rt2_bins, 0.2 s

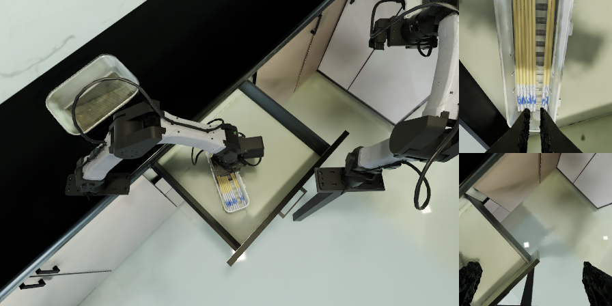R 277 -440 313, 45 2 -90, 0 -100 -2, 94. L 57 -15 -39, 0 2 -100, 33 -94 -2, 12. Camera -242 -26 894, 36 1 -93, -2 -100 -1

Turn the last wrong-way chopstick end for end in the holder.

1 128 128 128 128 128 128 0 128 128 128 128 128 128 220
